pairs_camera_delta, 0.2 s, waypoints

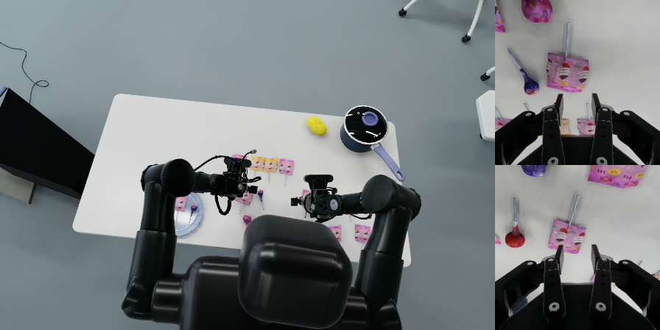R 215 127 1261, 0 3 100, -100 0 0, 40. L -28 87 1272, 8 13 99, -98 -15 10, 39. Camera 1268, 1 -38 -92

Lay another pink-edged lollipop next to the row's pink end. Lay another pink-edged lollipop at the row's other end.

R: position x=+37 y=+45 z=-21 rotation rx=-1.5 ry=-1.5 rz=-3.2 grip=+1 | L: position x=+1 y=+35 z=-13 rotation rx=+1.2 ry=+0.2 rz=+3.8 grip=+1
